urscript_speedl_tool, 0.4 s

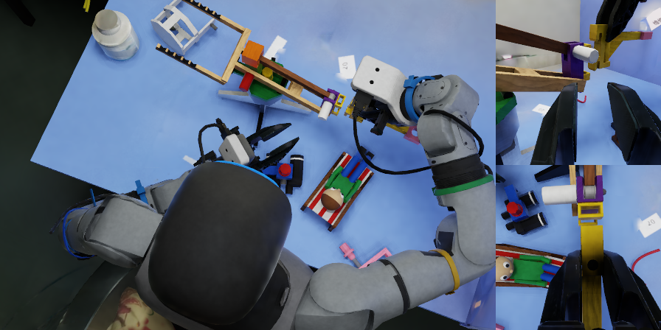R 182 832 275, -46 86 21, 43 1 90, 14. L 65 863 243, 87 -15 48, 48 -1 -88, 23. Camera 1008, 0 98 22, 100 0 0

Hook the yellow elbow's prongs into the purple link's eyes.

speedl(in_tool([0.006, 0.002, -0.001, 0.02, -0.01, -0.02]), a=5) # right
rq_move(255) # right
speedl(in_tool([-0.001, 0.000, 0.000, 0.00, -0.01, 0.00]), a=5) # left
rq_move(186) # left
